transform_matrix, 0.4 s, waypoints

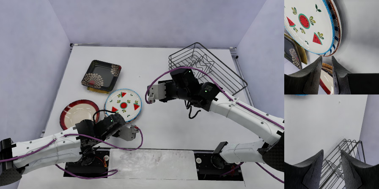R 279 -55 207, 53 53 -66, 74 8 66, 32. L 164 196 70, 58 -25 -77, -77 13 -62, 17. Camera -155 44 851, 52 1 -85, 3 -100 0
right matrix: -0.406 0.742 0.534 0.279 0.846 0.084 0.526 -0.055 0.346 0.665 -0.662 0.207; gripper: 0.032
left matrix: -0.258 -0.772 0.581 0.164 -0.959 0.132 -0.251 0.196 0.117 -0.622 -0.774 0.070; gripper: 0.017

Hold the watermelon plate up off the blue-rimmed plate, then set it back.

right matrix: -0.419 0.729 0.541 0.279 0.837 0.079 0.542 -0.051 0.353 0.680 -0.643 0.212; gripper: 0.031
left matrix: -0.348 -0.749 0.564 0.171 -0.935 0.235 -0.265 0.186 0.066 -0.620 -0.782 0.059
